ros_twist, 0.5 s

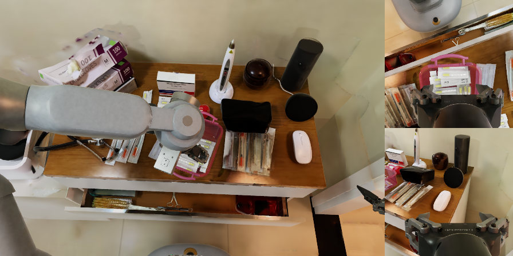R 294 -463 165, 73 31 -60, 37 -93 -3, 102. L 372 18 92, 15 -3 -99, 36 93 2, 90. Camera 91 -9 852, 44 1 -90, 3 -100 0

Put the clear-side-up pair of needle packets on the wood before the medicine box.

right_twist: {linear: {x: 0.000, y: 0.000, z: 0.000}, angular: {x: 0.00, y: 0.00, z: 0.00}}
right_gripper: {position: 0.102}
left_twist: {linear: {x: 0.005, y: -0.001, z: -0.050}, angular: {x: 0.00, y: 0.00, z: 0.00}}
left_gripper: {position: 0.090}
